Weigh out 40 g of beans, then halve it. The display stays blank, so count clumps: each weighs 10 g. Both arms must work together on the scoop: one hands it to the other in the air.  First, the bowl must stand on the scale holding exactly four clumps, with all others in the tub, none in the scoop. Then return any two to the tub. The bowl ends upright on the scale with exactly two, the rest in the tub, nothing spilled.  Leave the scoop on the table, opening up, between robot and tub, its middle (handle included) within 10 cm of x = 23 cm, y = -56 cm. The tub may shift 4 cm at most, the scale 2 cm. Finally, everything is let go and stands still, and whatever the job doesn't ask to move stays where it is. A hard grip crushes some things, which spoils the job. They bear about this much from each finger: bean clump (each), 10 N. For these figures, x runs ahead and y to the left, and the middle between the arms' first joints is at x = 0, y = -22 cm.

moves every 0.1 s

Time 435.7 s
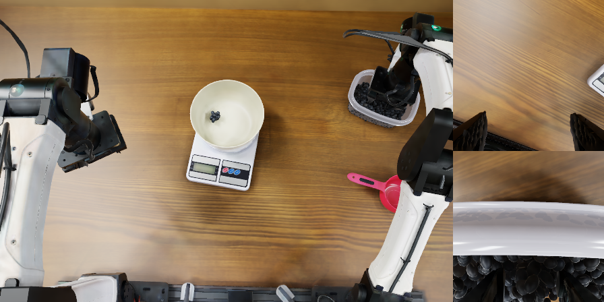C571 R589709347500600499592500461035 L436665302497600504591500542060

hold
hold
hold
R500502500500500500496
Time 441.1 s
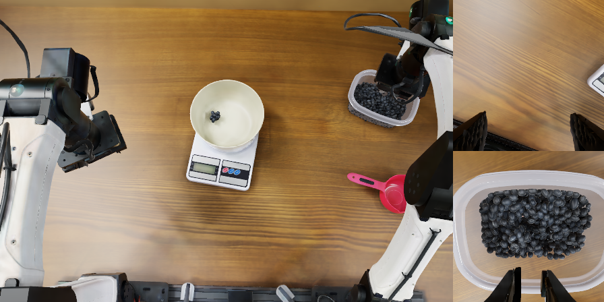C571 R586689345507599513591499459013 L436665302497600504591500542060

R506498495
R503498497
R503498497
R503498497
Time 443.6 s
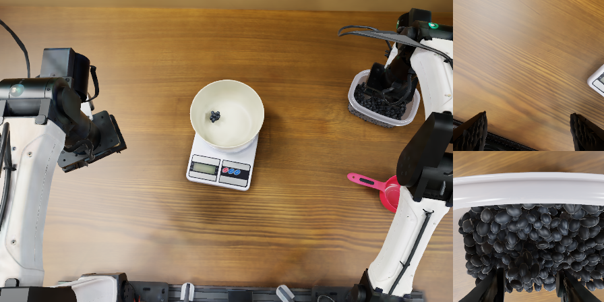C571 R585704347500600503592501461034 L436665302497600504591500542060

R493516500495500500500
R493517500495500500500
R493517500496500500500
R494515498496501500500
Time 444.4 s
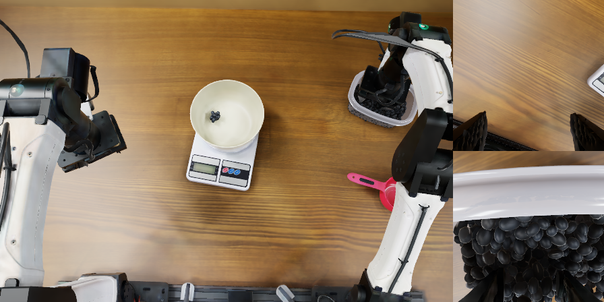C571 R583708347500600499592500460034 L436665302497600504591500542060

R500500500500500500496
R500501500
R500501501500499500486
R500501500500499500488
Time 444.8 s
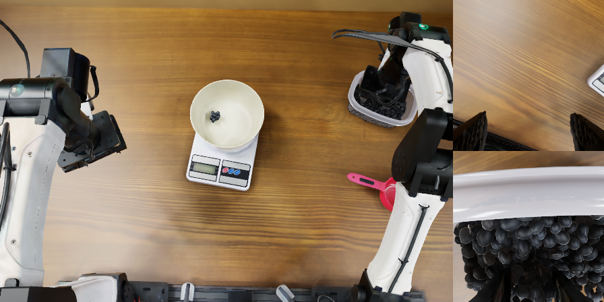C571 R583708347500600499592500460024 L436665302497600504591500542060

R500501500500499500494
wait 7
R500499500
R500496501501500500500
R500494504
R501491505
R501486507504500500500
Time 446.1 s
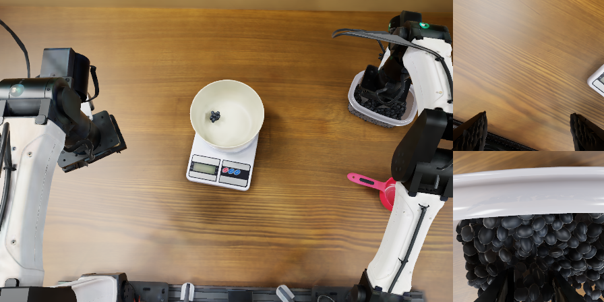C571 R583707347500600498592500460021 L436665302497600504591500542060

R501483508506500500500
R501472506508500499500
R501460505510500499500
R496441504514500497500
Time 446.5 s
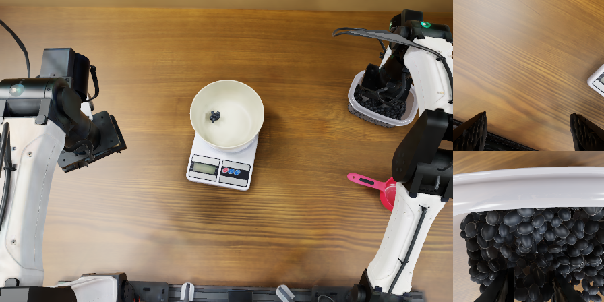C571 R583705347500600500592500460021 L436665302497600504591500542060

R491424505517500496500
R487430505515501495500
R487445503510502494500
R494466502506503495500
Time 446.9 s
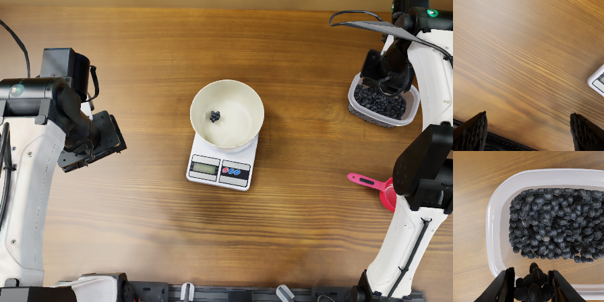C571 R578691349503599510593501464021 L436665302497600504591500542060

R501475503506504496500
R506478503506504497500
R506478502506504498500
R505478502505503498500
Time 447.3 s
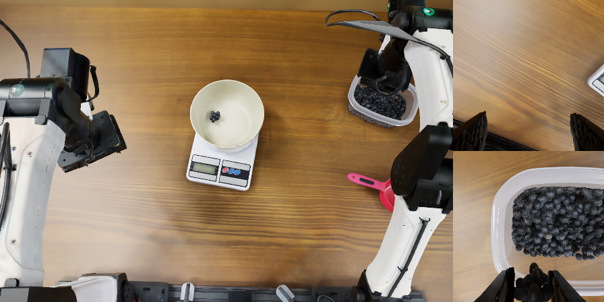C571 R577690349504599510593500463021 L436665302497600504591500542060

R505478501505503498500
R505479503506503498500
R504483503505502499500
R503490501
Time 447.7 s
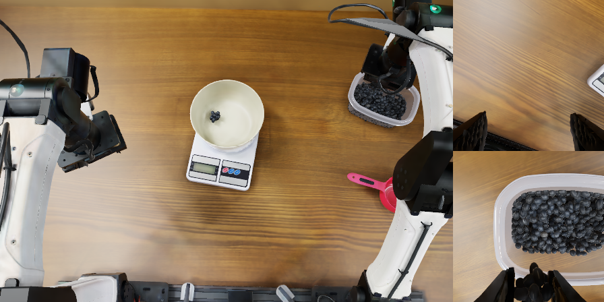C571 R578685349506599514592500461021 L436665302497600504591500542060

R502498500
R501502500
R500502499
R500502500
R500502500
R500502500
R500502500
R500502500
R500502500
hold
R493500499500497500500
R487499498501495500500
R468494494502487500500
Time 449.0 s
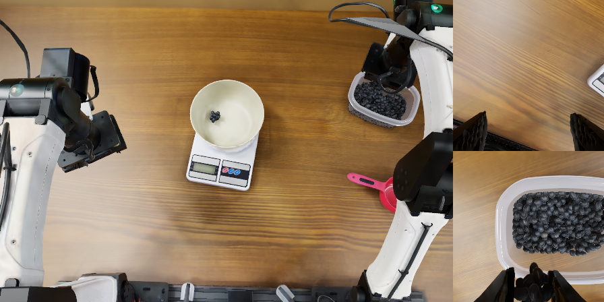C571 R577685349506599514592500462021 L436665302497600504591500542060

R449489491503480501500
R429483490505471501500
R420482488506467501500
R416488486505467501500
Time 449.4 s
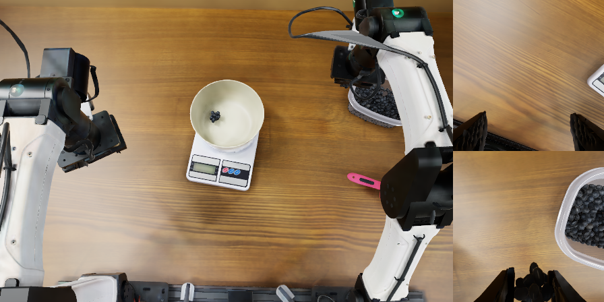C571 R556680347503598521599500488021 L436665302497600504591500542060

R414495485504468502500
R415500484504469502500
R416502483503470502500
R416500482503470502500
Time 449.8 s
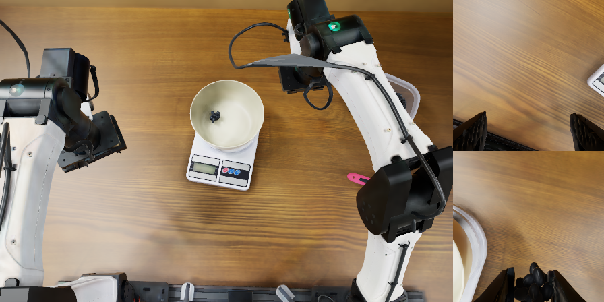C571 R529679344495597525598500520021 L436665302497600504591500542060

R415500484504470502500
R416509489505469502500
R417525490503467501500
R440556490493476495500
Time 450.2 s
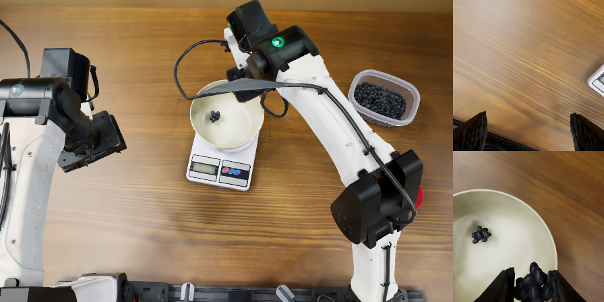C571 R503678342485594529588499548021 L436665302497600504591500542060

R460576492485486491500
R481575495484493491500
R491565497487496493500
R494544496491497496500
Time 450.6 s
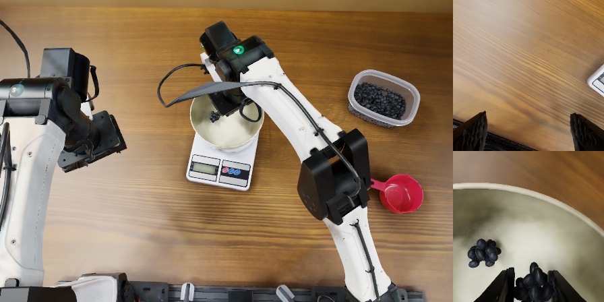C571 R497698341492599514584499554021 L436665302497600504591500542060

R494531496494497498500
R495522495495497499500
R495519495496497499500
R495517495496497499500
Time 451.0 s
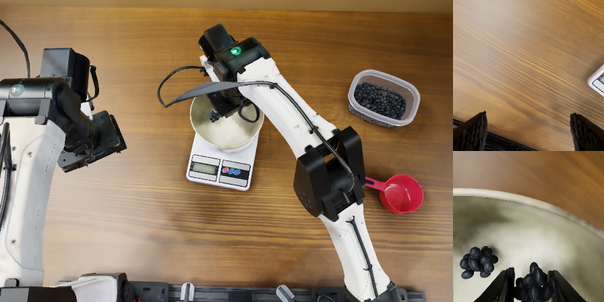C571 R497700341493599513584499554021 L436665302497600504591500542060

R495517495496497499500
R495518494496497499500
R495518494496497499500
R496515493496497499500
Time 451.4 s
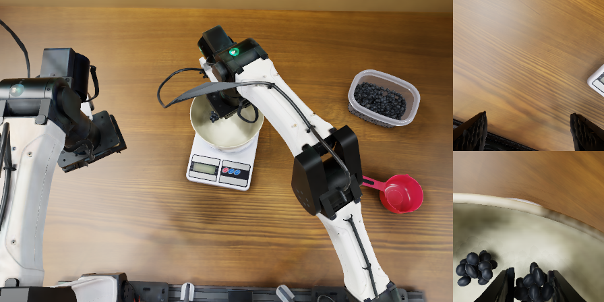C571 R497703341494599511584499555021 L436665302497600504591500542060

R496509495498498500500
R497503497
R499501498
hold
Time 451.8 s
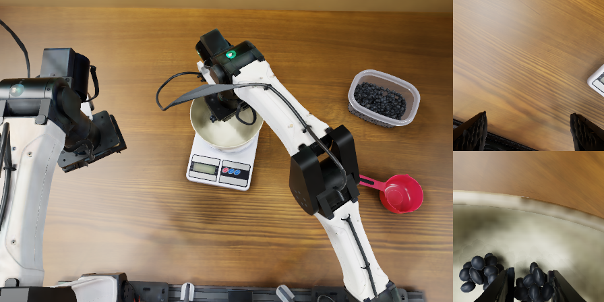C571 R496705340494599510583500556021 L436665302497600504591500542060

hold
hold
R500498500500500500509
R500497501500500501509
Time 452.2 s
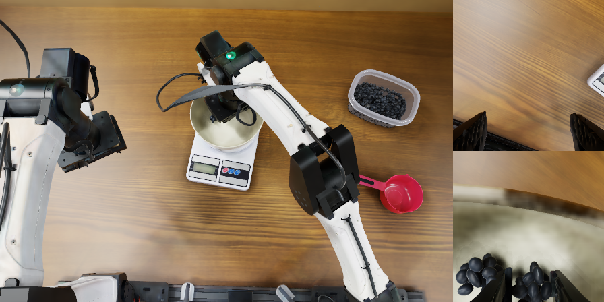C571 R496705339494599509583500556027 L436665302497600504591500542060

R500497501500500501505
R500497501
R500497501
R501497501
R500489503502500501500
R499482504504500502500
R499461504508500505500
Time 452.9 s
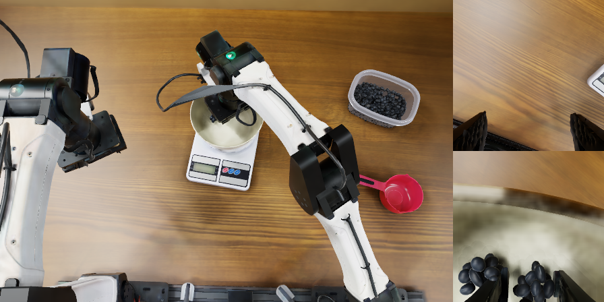C571 R496705339493599509582501557029 L436665302497600504591500542060

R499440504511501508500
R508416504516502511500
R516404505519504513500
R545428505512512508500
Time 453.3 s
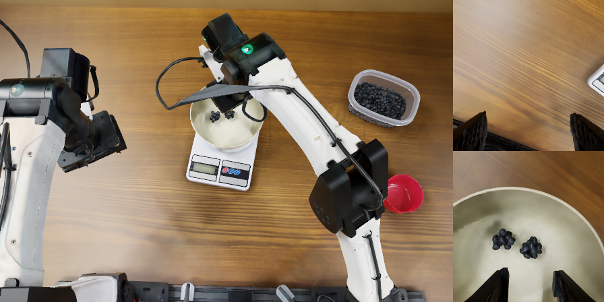C571 R497682339484596524583500556029 L436665302497600504591500542060

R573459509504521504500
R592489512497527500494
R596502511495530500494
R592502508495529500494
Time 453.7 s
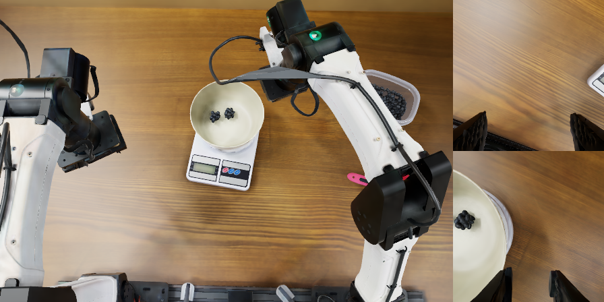C571 R525679342490596525594501533024 L436665302497600504591500542060

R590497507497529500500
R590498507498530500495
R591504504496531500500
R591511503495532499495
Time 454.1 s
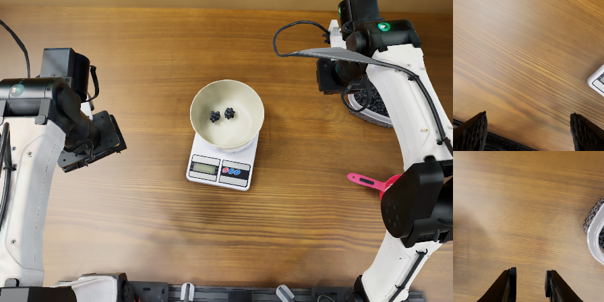C571 R554680344497597523600503503018 L436665302497600504591500542060

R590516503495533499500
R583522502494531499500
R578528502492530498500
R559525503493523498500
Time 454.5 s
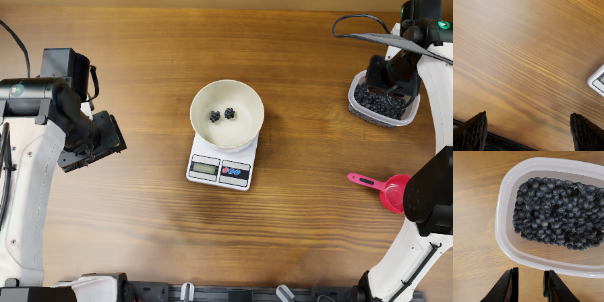C571 R580685344502598517596503472016 L436665302497600504591500542060

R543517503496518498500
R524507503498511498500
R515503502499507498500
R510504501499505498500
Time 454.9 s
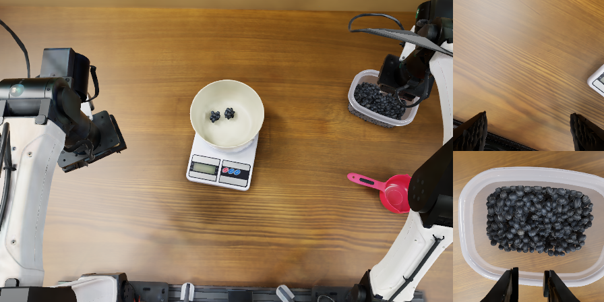C571 R586687344503599516593503464016 L436665302497600504591500542060

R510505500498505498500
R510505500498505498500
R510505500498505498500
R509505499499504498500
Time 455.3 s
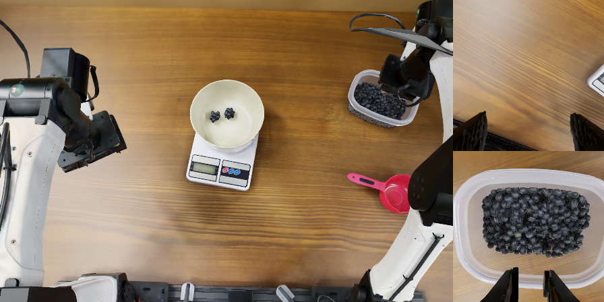C571 R587688344505599515593501462016 L436665302497600504591500542060

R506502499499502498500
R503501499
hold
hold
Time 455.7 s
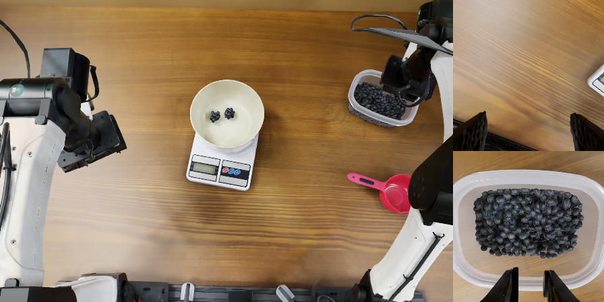C571 R588688344506599514592500461016 L436665302497600504591500542060

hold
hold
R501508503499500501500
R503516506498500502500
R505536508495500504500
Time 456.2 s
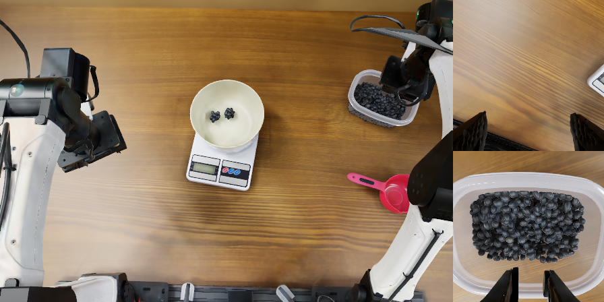C571 R589691345506599512592499460016 L436665302497600504591500542060

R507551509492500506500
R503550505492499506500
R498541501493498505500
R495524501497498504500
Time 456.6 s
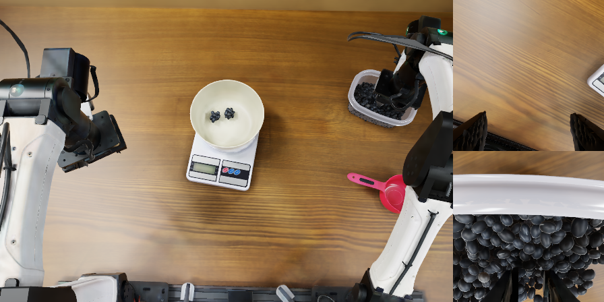C571 R591708344503600500591497458016 L436665302497600504591500542060

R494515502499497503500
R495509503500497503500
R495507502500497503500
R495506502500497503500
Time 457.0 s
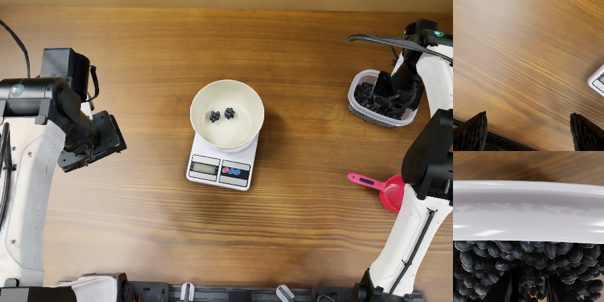C571 R591710344502600499591498458016 L436665302497600504591500542060

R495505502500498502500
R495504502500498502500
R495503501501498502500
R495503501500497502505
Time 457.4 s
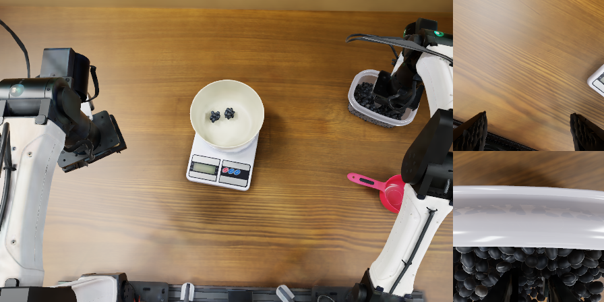C571 R591710345502600499591498458017 L436665302497600504591500542060

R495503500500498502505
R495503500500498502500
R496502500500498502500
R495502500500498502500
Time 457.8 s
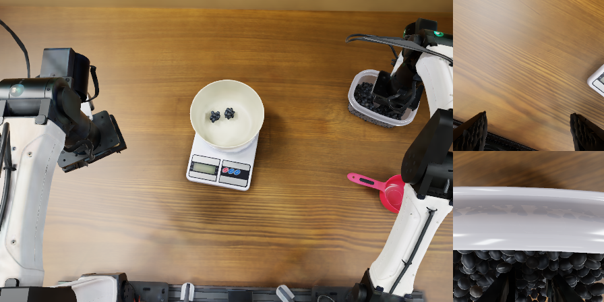C571 R591710345502600499591498459020 L436665302497600504591500542060

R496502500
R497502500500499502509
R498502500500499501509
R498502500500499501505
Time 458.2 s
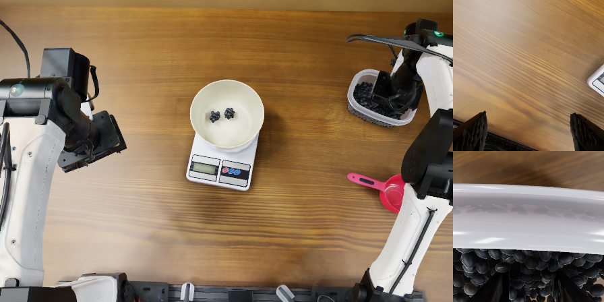C571 R591710345501600499592499460028 L436665302497600504591500542060

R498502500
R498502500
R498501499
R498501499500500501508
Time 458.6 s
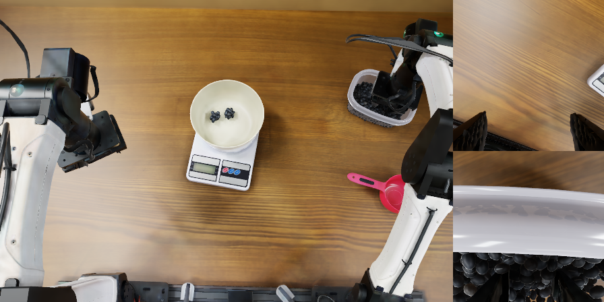C571 R591710345501600499592499460030 L436665302497600504591500542060

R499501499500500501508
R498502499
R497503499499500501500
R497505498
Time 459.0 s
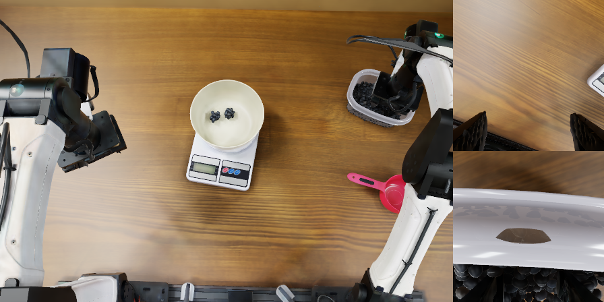C571 R592711345501600499591499460035 L436665302497600504591500542060

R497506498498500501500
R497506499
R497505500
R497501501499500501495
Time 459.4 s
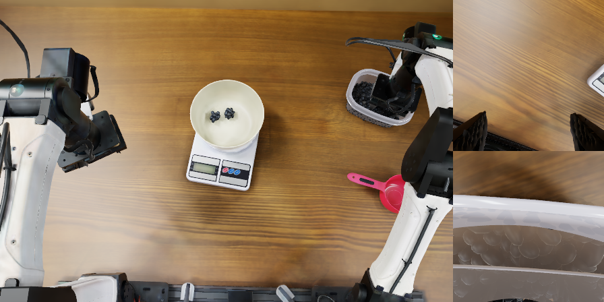C571 R591713344500600498591499460034 L436665302497600504591500542060

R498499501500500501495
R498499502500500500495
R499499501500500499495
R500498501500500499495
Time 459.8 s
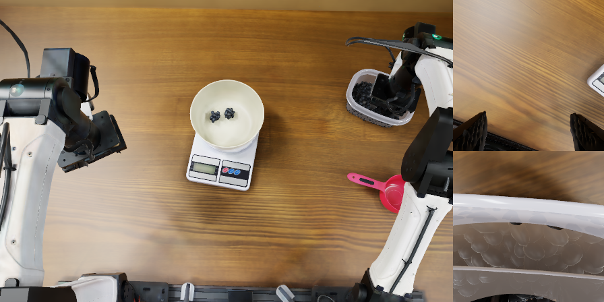C571 R591713344499600498591501460027 L436665302497600504591500542060

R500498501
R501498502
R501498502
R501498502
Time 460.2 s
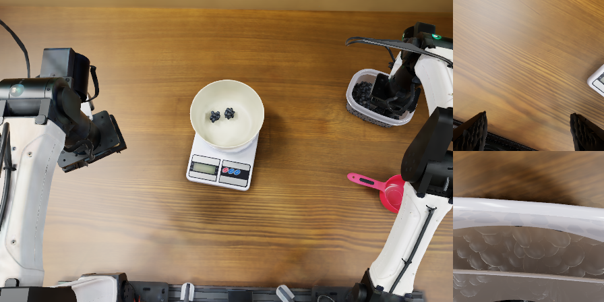C571 R590713345499600498592501460026 L436665302497600504591500542060

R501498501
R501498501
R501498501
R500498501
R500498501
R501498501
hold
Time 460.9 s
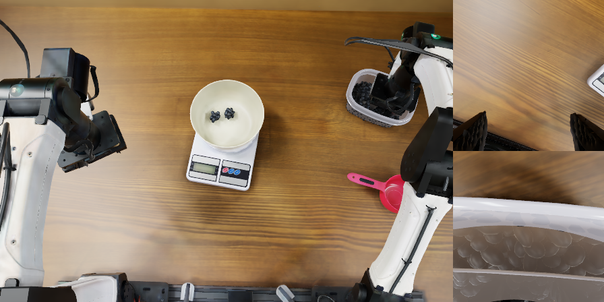C571 R590713345499600498592500460026 L436665302497600504591500542060

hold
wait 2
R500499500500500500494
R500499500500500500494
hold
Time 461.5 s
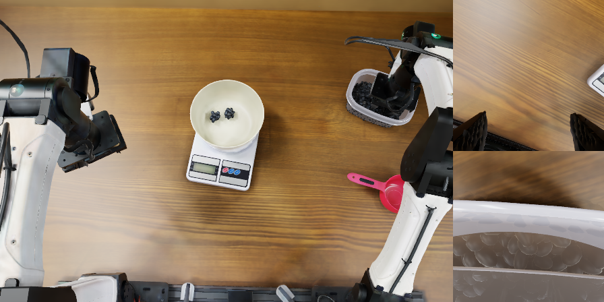C571 R591713345499600499592500460021 L436665302497600504591500542060

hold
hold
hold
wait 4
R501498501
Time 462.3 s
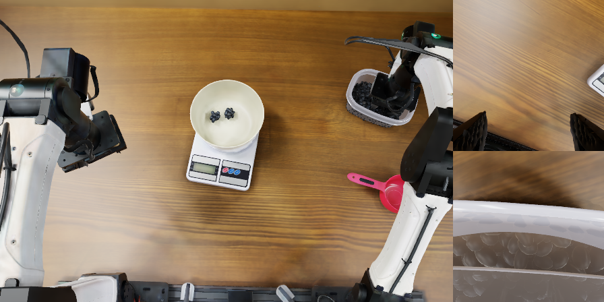C571 R591713345499600499592500460021 L436665302497600504591500542060

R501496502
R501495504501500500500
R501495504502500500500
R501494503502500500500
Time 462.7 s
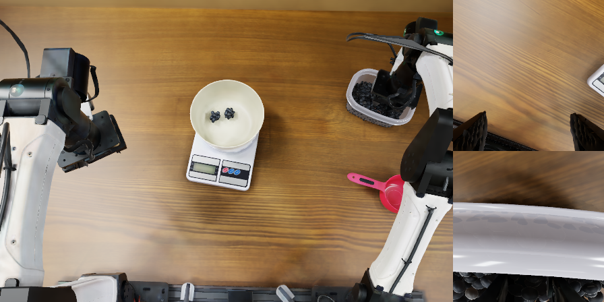C571 R591710346500600500592500460021 L436665302497600504591500542060

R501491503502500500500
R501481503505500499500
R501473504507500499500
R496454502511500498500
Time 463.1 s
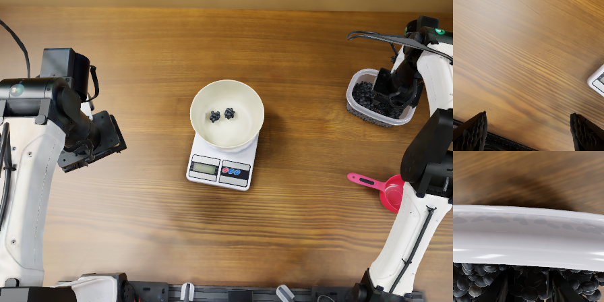C571 R591709347500600501592501460021 L436665302497600504591500542060

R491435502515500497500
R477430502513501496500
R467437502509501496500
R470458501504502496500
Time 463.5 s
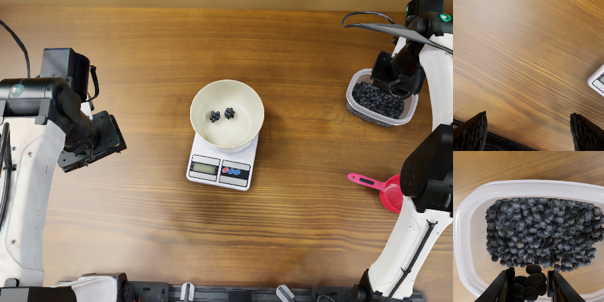C571 R582691349503599512593502463021 L436665302497600504591500542060

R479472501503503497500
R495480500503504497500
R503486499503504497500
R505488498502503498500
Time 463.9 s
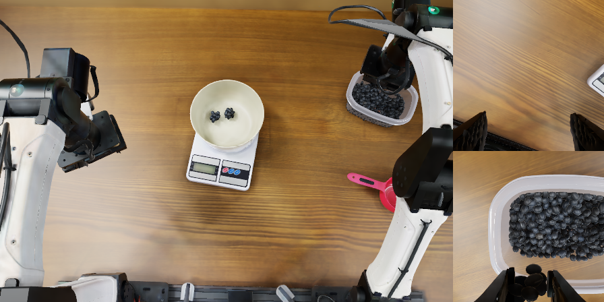C571 R578688350504599513592501461021 L436665302497600504591500542060

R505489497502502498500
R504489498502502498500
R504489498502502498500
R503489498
